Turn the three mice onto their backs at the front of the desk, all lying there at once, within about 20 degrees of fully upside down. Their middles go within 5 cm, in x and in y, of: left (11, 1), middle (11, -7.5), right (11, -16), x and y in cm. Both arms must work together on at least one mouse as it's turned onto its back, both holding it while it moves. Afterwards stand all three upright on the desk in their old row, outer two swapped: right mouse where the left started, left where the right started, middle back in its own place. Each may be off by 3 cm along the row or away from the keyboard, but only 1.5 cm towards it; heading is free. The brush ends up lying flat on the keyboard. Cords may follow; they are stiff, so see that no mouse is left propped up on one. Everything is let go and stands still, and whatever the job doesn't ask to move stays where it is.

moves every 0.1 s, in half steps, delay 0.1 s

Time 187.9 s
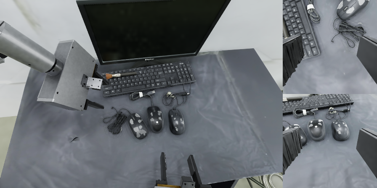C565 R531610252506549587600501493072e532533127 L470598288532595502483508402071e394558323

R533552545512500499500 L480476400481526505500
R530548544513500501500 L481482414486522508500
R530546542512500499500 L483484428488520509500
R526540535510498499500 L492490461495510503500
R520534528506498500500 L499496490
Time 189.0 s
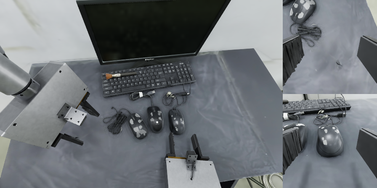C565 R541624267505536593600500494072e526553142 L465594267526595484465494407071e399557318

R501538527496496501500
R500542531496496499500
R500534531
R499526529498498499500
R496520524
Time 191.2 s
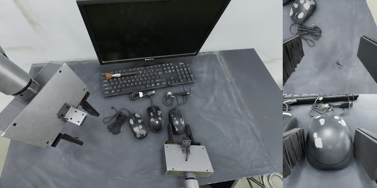C565 R541634277502539592600500497062e516558156 L465594267526595484465494407071e399557318

R508440498504500484500
R514422496509502473500
R525414493510504458500
R530414490508504444500
R536424486500506430500
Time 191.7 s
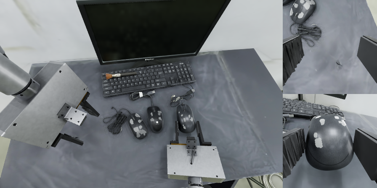C565 R545616276514532594596471496062e523555146 L465594267526595484465494407071e399557318

R535444483491508418500
R544450480482510408500
R542462480472510404500
R539468483462510404500
R538464488458512405500
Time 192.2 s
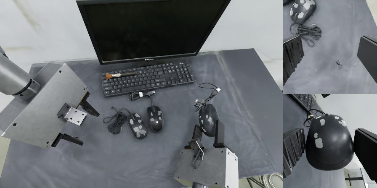C565 R557602271544523587540408504062e522573135 L465594267526595484465494407071e399557318

R537472490449512410500
R532484489440514414500
R533492491433512420500
R534504489429514426500
R532506489424514433500
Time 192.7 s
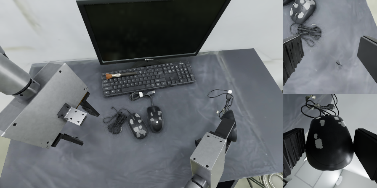C565 R568598267571518568465426557062e520565146 L465594267526595484465494407071e399557318

R528510490422514440500
R513516488434510455500
R498530486443506472500
R480546480462504487500
R465556478479502499500
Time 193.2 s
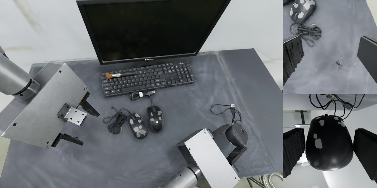C565 R572604261586521547453496588062e513560160 L465594267526595484465494407071e399557318

R456562476486500508500
R454562475491500513500
R457554478493500512500
R459548480493500512500
R461540479495500512500
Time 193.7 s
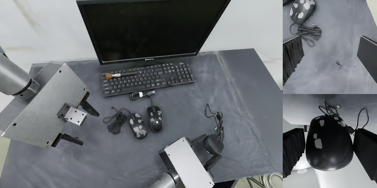C565 R560619257583533545452500588062e512562159 L465594267526595484465494407071e399557318

R461538479495500512500
R464534481494498510500
R466530480494500510500
R471526483496500507500
R474524486497500505500
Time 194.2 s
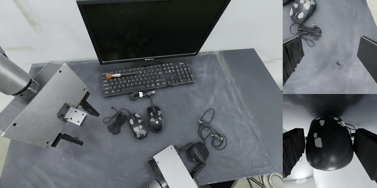C565 R551628250579544543452500588062e513564158 L465594267526595484465494407071e399557318

R478522487497500505500
R480518489
R485514491
R488512495
R493508496
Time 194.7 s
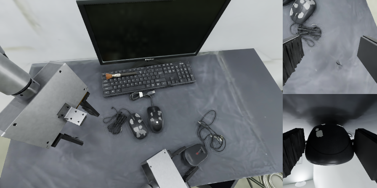C565 R547632248578546542453500588062e513565157 L465594267526595484465494407071e399557318

R497504497
hold
hold
hold
R500502500499500502514
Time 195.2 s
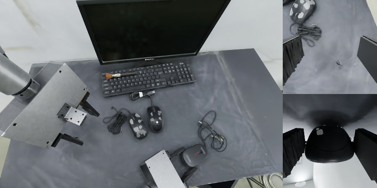C565 R546632247578546542453500588062e513565157 L465594267526595484465494407071e399557318

R500500500499500502510
hold
hold
hold
hold
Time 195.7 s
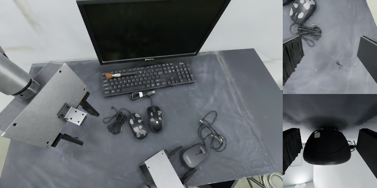C565 R545634247577547542453500588071e513565157 L465594267526595484465494407071e399557318

R490486494
R479474489
R470456487510504499500
R467442484519508501500
R466434488535510505500
R465428493550512509500
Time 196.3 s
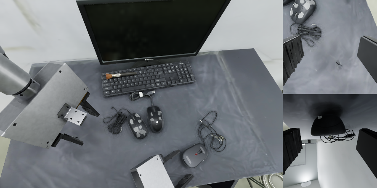C565 R537621243579542544458485590071e516562155 L465594267526595484465494407071e399557318

R466442503565504520500
R466452511579496527500
R467466517581488541500
R465480524582478553500
R470486520577474562500
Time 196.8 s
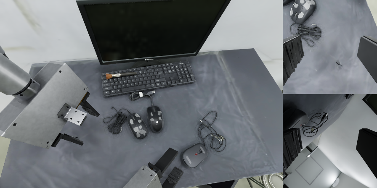C565 R528609247567525570470423556071e521563145 L465594267526595484465494407071e399557318

R466490521570468568500
R470494520556468580500
R470506520542466588500
R469516523523468595500
R473524522505468598500
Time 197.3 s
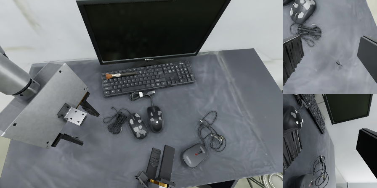C565 R515608256520516597546411505071e528565126 L465594267526595484465494407071e399557318

R471528522491472598500
R475530523481476592500
R478530525476482581500
R477538523470484574500
R481534522474488557500
